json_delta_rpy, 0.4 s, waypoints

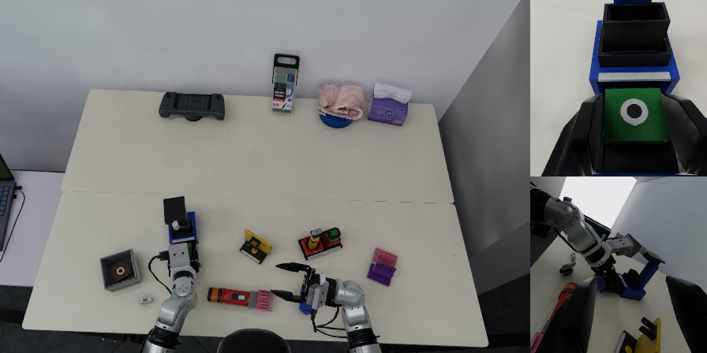R 254 -39 168, 12 99 10, 85 -15 50, 53. L 354 217 38, 85 20 -49, 22 -98 -1, 44. Camera 26 -6 1099, 47 1 -88, 4 -100 1

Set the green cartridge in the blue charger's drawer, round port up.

{"right": {"position": {"x": 0.0, "y": 0.2, "z": 0.1}, "grip": 0.66}, "left": {"position": {"x": -1.0, "y": -0.9, "z": -2.0}, "rotation": {"roll": -0.1, "pitch": 0.4, "yaw": -0.1}, "grip": 0.02}}
